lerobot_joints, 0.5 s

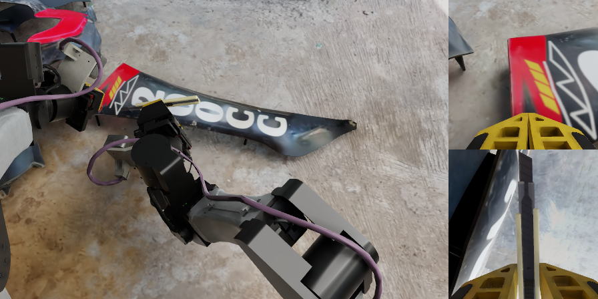R joints 45 114 53 43 38 -102, 423 48 118, 97 10 -23, 17 41 90, 15. L joints 3 110 68 -9 29 26, 472 169 83, 57 -47 -68, -59 -81 6, 0. Camera 4 11 856, 42 -9 -91, -4 -100 8
{"right_j1.pos": 45.1, "right_j2.pos": 114.0, "right_j3.pos": 53.5, "right_j4.pos": 43.4, "right_j5.pos": 37.9, "right_j6.pos": -102.2, "right_grip.pos": 16, "left_j1.pos": 2.6, "left_j2.pos": 109.6, "left_j3.pos": 68.1, "left_j4.pos": -9.3, "left_j5.pos": 29.4, "left_j6.pos": 26.3, "left_grip.pos": 0}

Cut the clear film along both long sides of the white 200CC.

{"right_j1.pos": 45.9, "right_j2.pos": 116.0, "right_j3.pos": 56.2, "right_j4.pos": 43.6, "right_j5.pos": 40.6, "right_j6.pos": -102.5, "right_grip.pos": 0, "left_j1.pos": 2.4, "left_j2.pos": 110.6, "left_j3.pos": 67.0, "left_j4.pos": -12.3, "left_j5.pos": 26.5, "left_j6.pos": 26.2, "left_grip.pos": 0}
